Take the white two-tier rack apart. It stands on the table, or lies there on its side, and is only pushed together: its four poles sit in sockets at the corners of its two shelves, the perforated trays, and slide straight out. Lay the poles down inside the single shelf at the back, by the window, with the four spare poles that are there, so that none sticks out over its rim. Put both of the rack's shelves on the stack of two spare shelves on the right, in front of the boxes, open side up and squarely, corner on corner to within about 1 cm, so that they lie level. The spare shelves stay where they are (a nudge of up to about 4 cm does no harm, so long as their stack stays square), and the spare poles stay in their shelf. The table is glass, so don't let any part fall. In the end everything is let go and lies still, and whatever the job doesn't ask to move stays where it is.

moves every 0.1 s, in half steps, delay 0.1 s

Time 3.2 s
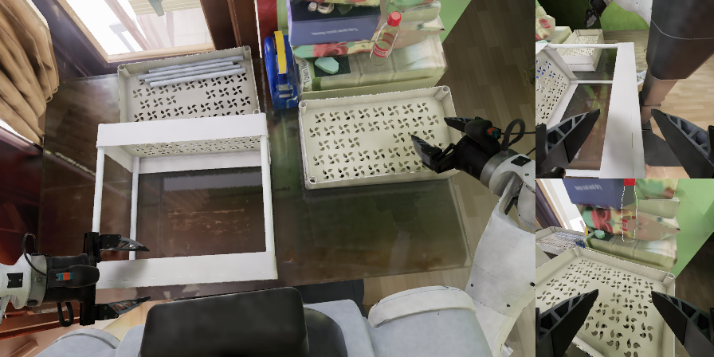C575 R577686325459559570586501550080e571672214 L437676250573568505507500400080e390621168

L500530498
L502518500e502514502
L500510500e502516502
L500508502
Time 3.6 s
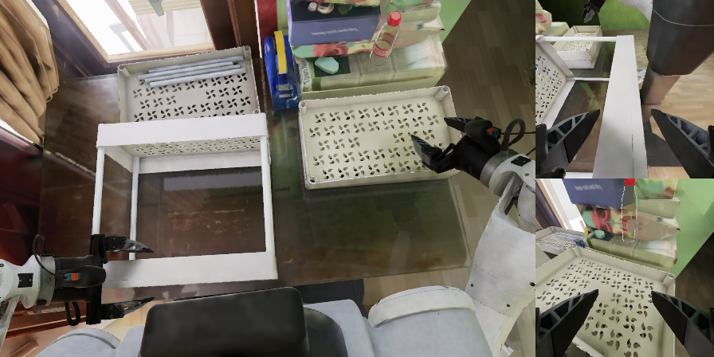C575 R577686325459559570586501550080e571672214 L437679250573568505507500400080e390622168

L500506500500500500460
L500502502500500500460
L498502502500500502460
L500502500500500502460
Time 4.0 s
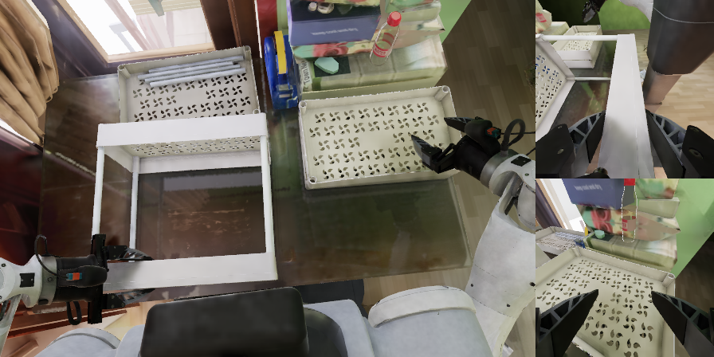C575 R577686325459559570586501550080e571672214 L437680250573568505507500400049e390623169

L500500500500500500460
L500500500500500500460
L499500508
L498500516
